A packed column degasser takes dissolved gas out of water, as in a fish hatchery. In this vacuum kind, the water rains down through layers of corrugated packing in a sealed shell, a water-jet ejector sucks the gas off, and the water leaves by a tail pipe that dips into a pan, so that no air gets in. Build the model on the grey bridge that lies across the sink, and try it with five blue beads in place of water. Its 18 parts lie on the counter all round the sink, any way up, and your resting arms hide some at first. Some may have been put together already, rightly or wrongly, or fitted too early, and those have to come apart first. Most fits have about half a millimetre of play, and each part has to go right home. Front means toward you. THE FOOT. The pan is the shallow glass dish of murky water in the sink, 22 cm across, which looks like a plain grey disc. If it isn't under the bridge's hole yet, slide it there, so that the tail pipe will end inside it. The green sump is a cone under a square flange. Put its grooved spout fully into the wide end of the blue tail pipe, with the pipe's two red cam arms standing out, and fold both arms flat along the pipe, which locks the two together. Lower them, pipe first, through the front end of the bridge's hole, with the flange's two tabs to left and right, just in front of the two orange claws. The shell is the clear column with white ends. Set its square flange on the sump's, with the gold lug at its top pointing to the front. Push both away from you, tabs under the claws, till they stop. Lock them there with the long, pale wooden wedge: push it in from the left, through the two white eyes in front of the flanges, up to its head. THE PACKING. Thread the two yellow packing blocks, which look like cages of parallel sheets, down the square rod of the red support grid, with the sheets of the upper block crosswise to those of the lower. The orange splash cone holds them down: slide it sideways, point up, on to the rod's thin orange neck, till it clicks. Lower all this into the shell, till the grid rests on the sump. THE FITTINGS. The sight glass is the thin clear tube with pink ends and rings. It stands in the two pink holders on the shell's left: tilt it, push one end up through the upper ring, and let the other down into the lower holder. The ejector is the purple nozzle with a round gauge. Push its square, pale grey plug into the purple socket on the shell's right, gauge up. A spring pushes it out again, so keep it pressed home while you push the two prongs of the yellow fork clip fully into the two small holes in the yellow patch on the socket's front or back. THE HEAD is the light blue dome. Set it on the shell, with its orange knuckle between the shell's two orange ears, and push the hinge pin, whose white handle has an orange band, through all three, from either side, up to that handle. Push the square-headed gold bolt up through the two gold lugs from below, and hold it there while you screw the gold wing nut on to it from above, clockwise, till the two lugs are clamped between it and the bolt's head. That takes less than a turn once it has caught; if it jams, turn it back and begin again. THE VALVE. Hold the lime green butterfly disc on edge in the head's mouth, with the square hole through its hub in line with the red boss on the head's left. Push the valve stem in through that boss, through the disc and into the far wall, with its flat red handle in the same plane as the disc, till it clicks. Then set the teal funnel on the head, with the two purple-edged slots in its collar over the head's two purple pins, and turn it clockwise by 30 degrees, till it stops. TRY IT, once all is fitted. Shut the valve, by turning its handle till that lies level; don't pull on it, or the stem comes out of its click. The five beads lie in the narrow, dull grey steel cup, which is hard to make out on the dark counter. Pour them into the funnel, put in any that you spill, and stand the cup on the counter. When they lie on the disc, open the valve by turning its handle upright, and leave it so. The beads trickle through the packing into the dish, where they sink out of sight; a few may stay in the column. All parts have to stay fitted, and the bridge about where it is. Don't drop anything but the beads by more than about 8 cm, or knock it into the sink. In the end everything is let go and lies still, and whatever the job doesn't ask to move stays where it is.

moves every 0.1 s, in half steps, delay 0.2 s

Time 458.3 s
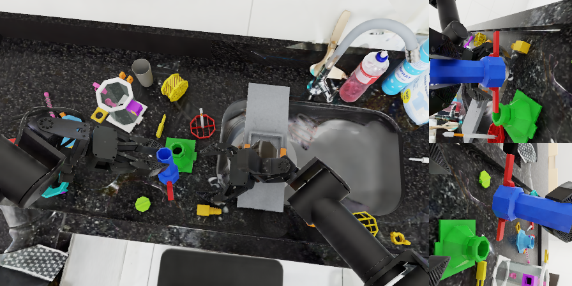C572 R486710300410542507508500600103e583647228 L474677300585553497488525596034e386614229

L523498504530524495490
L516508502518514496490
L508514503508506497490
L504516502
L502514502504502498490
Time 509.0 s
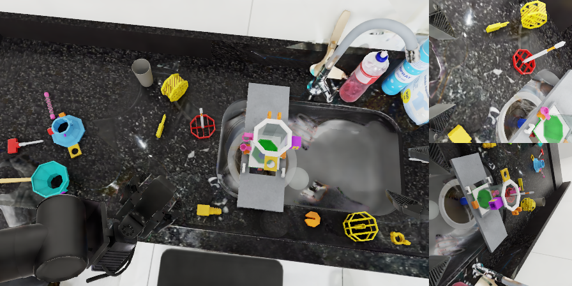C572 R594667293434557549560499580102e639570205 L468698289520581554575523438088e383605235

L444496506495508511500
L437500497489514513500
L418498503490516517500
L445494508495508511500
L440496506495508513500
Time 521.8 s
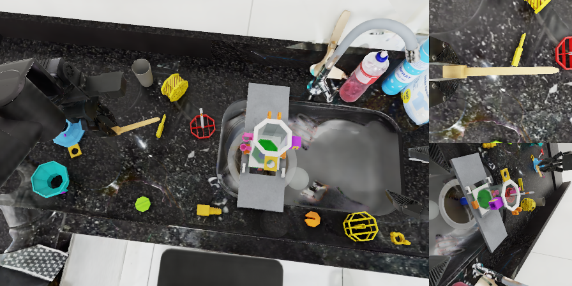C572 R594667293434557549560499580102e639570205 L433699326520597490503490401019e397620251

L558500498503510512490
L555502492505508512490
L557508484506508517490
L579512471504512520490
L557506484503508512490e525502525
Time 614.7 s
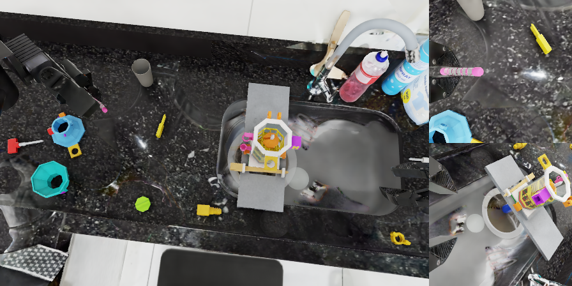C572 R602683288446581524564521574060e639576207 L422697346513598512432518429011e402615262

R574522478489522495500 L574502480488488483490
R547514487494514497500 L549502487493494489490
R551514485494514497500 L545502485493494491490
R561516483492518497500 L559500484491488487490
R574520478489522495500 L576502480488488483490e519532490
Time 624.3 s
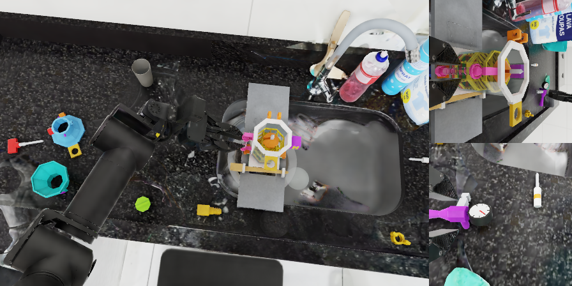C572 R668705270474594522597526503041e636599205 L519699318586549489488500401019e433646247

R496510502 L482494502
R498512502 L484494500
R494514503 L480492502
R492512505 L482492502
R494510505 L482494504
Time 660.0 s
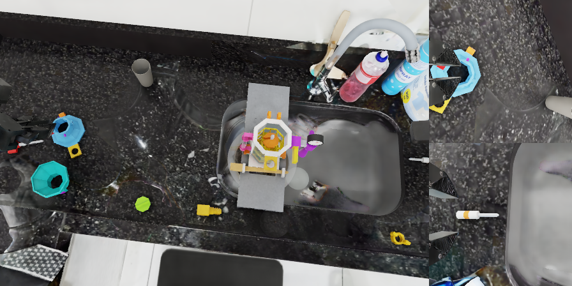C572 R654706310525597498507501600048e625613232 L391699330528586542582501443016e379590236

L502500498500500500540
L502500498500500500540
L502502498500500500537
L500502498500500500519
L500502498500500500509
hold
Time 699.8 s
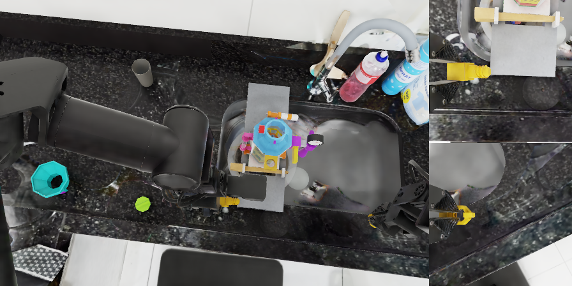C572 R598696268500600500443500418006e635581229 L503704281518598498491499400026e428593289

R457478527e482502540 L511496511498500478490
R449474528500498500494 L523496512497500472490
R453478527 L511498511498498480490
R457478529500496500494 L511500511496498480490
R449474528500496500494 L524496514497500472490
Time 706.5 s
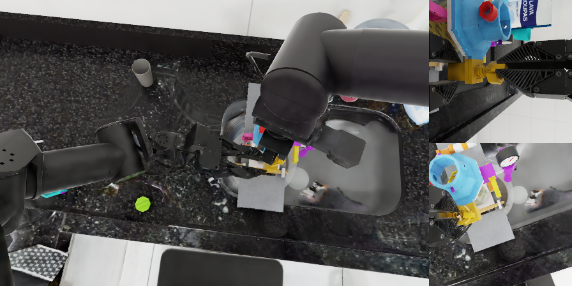C572 R532669300502600499454500411007e582562276 L532689299595528487487499401026e417621271

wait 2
R500502500
R502502500500498502494
R502502500
R500504500
R500506500
R500506500
R500508500
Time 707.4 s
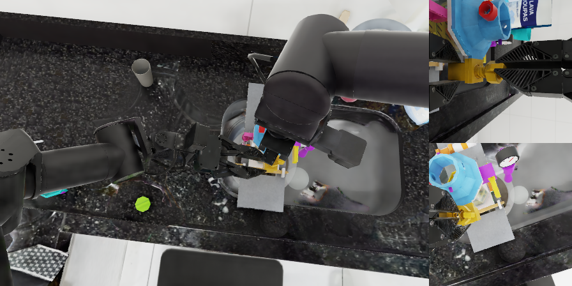C572 R532670300501600499455500411007e583562276 L532689299595528487487499401026e417620271

R502508502
R502508502
R500508500
R500510500
R500510500
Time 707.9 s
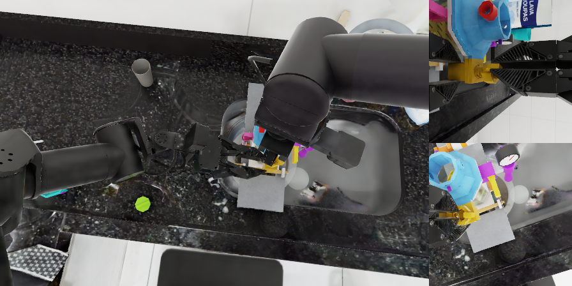C572 R532671300501600499455500411007e583563276 L532689299595528487487499401026e417620271

R500508500
R500508500
R500508500
R498510502
R500500500
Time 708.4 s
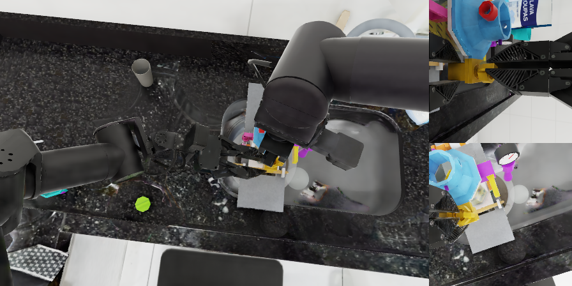C572 R532673300501600499455500411007e583564277 L532689299595528487487499401026e417620271

R500500500
L502496502
hold
R500502500500500500514
R500502500500500500512
R506502497500500500509
R513502495
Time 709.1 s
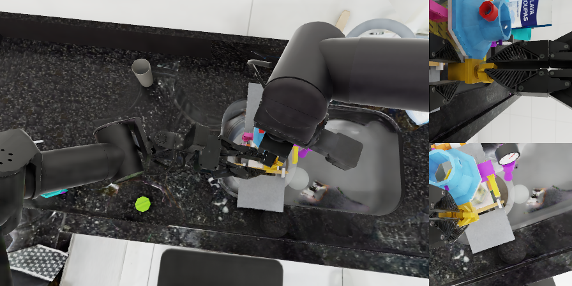C572 R532673300501600499455500411011e583564277 L532689299595528487487499401026e417620271

R512500497
R510500499
R510500499502502502500
R508500499502530502500
R504500500500560500500
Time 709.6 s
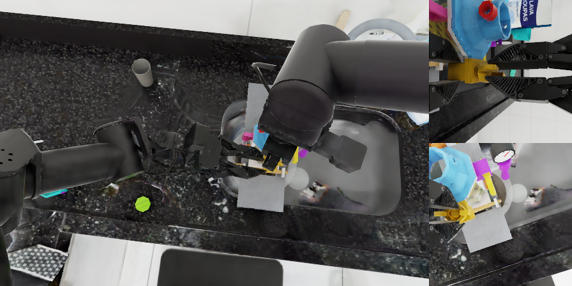C572 R534673299500600499455499411017e585564276 L532689299595528487487499401026e417620271

R509500507500570498500
R511500509502570498500e533508488
R513500507502570498500e543512485
R508504497500570500500
R508504495500568498500
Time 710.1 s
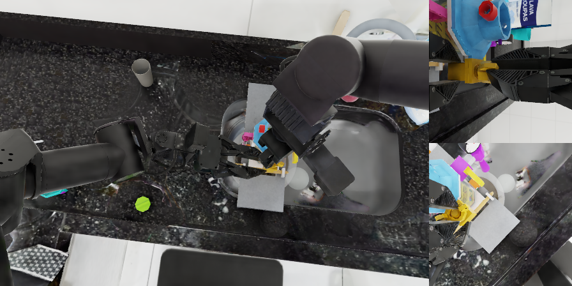C572 R534673299500600500416500446017e591565274 L532689299595528487487499401026e417620271

R507502493498568498500
R505502493498568500500
R505504491500568500500
R503504492500568500500e535528484
R499502492498566500500e529532487
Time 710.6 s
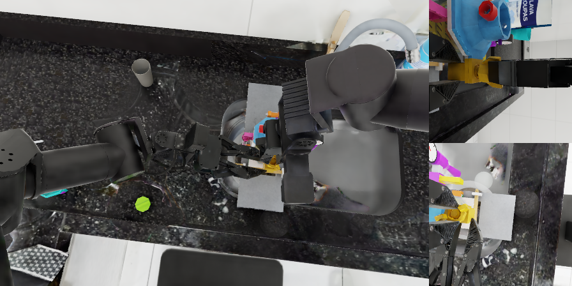C572 R534673300500600500400500508017e601567270 L532689299595528487487499401026e417620271

R495500490498568502500
R495500492500568500500
R495500494500566500500
R493500495500566502500
R493498495500568502500e493544507
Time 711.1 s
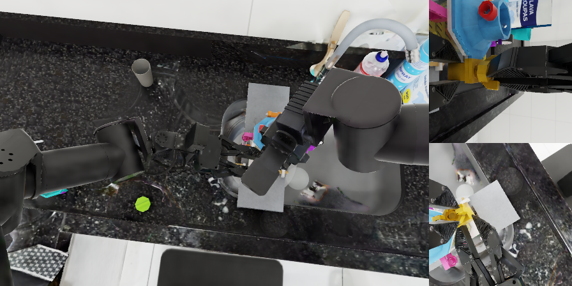C572 R535673299501600500421500561017e606572268 L532689299595528487487499401026e417620271

R491498495500568500500e485556510
R487502493500566502500
R485502494500566502500
R487500495498568502500
R485500496498568504500
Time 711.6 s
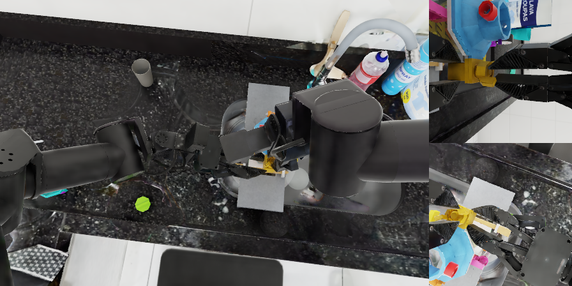C572 R535673299502600501479500598017e602583270 L532689299595528487487499401026e417620271

R487502495498568504500
R492490503502582502500e466448524
R494484503502600500500e476438519 L502494500
R494480503502616498500e489430511 L502490500
R494476503500632498500e504434504 L502492500
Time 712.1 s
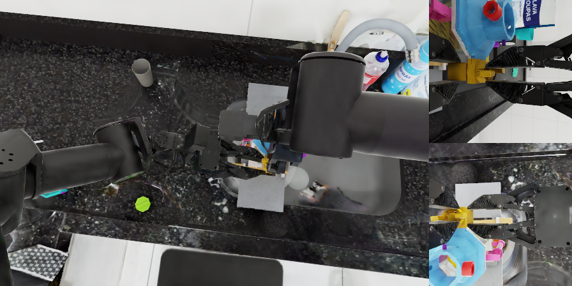C572 R534676299500600500517500598017e597587272 L531690299595529487487498401026e417620271

R496476504498646496500e519444494 L504492502
R503476506495628494500e517458494 L504492504
R509478505493604493500e513470495 L504492504
R518482502491572489500e508478497 L502494504
R518492498493534493500
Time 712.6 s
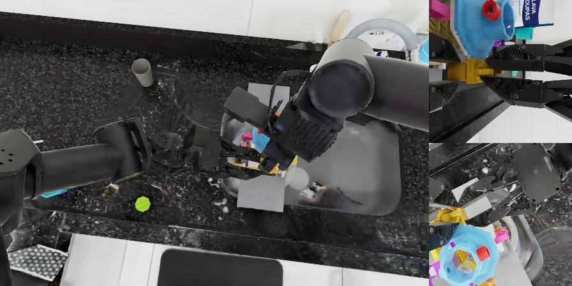C572 R532675299497600503563500578020e598580272 L531689299595528487486499401026e417620271

R517500506499506494500
R508502503
R506500503
R506500503
R506500503
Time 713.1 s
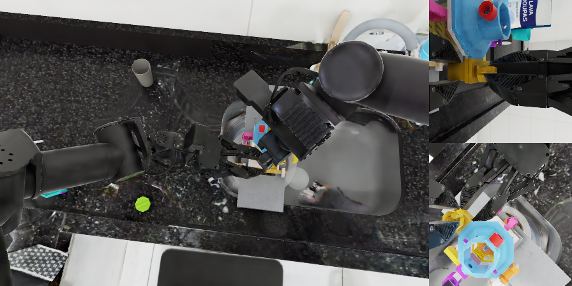C572 R533673299500600499579501561017e598578272 L532688300595528487487499401026e417620271

R511498505502486498500
R513496507502472500500
R509486507502468500500
R504482504502468500500
R500486504502440500500
R492494503500412502500
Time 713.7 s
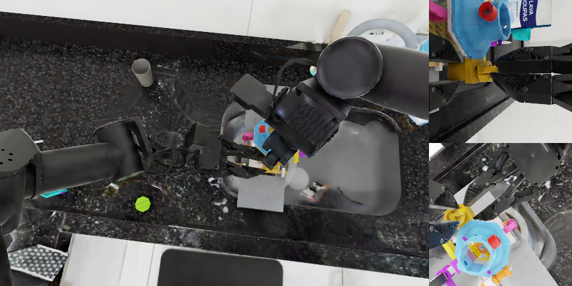C572 R535671300501600500566499575017e597578273 L532688300595528487487499401026e417620271

R486496498498400502500e498464500
R487492495498386502500
R495486494498366498500e516376482
R506482485497348494500e522374476
R518482478497336490500e525390471
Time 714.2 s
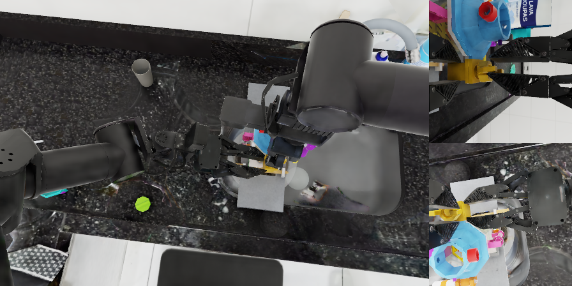C572 R533673302497600502520498598017e596576273 L532688300595528487487499401026e417620271

R529484475499332486500e527414469
R540486476502338484500e523440473
R542492481502352486500e516466482
R539500486501368488500
R529502493499376492500
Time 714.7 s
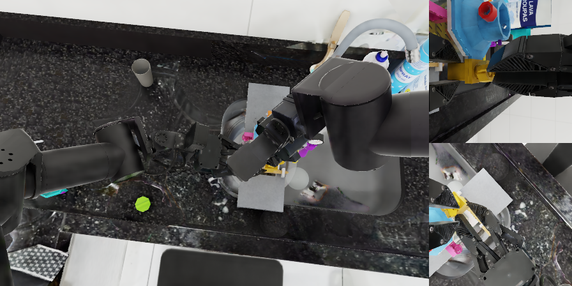C572 R530670301495600501427496568018e599561270 L532688300595528487487499401026e417620271

R520500498499382494500
R512500501500388496500e468516522
R506500501500396498500e464524522
R494500499498404500500
R492498499498404500500
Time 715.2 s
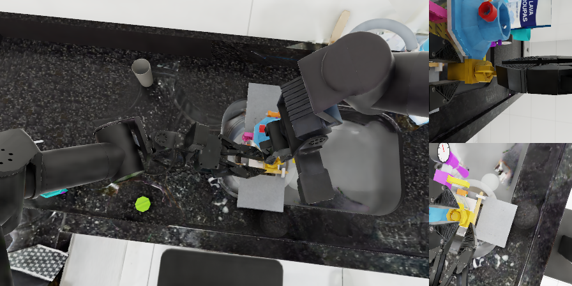C572 R536670300500600500404500473018e595561271 L532688300595528487487499401026e417620271

R492496499498404500500
R490496497498446502500e489528509
R485496492498486502500e500520504
R496500496
hold
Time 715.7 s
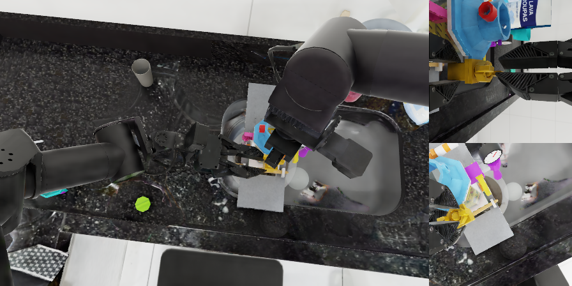C572 R535670300500600499442499418018e589565275 L532688300595528487487499401026e417620271

hold
hold
R500500500500482500500
R500502502500466500500
R494504497498460502500
R493504495498460502500
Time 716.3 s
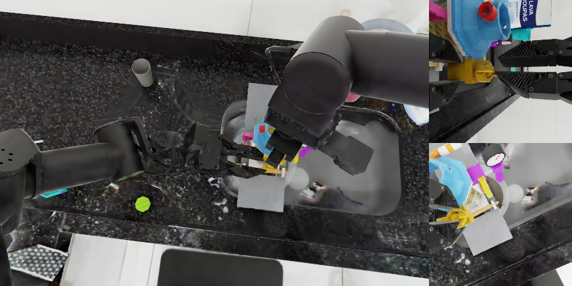C572 R536670300501600499446500416018e589567275 L532688300595528487487499401026e417620271

R495508492498476500500e494484501
R497512494498494500500e488478501
R504510504
R502510502
R498506500502526500500
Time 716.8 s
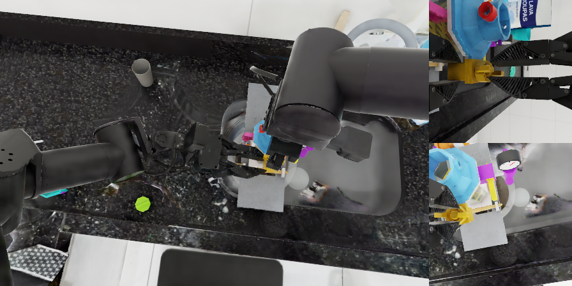C572 R535673300500600498468498405018e588567276 L532688300595528487487499401026e417620271

R500504500502552500500
R502502504500562500500
R507504505500562498500
R509502507502562498500
R509500507502562498500
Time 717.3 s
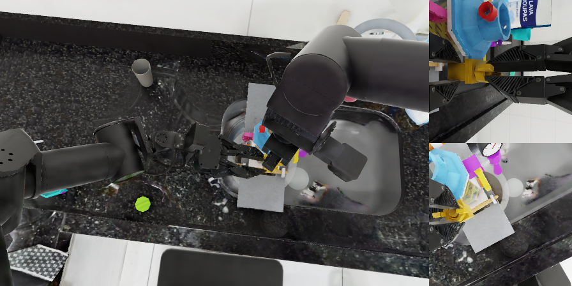C572 R534674299499600498437498422018e589568275 L532688300595528487487499401026e417620271

R510500503500562498500
R508500501500562498500
R508500499502562498500
R506500497502562498500e544516479
R504500496500562500500e544522479
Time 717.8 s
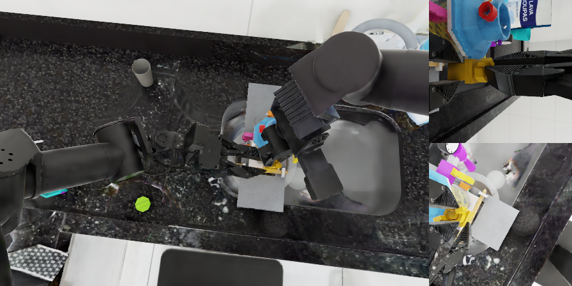C572 R535674300499600499405499469018e596568272 L532688300595528487487499401026e417620271

R497502492498562502500
R499500492498550500500
R499500494500540500500
R499500494500538500500
R499500494500538500500
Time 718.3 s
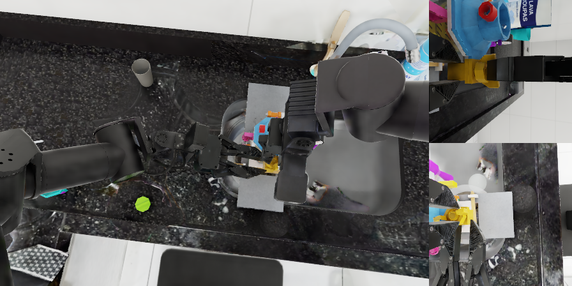C572 R535674300499600500401499517018e604570268 L532688300595528487487499401026e417620271

R499500494500536500500
R497500494498536500500e512522495
R497500494498536500500e510524495
R495502494498538500500
R497500494500538500500
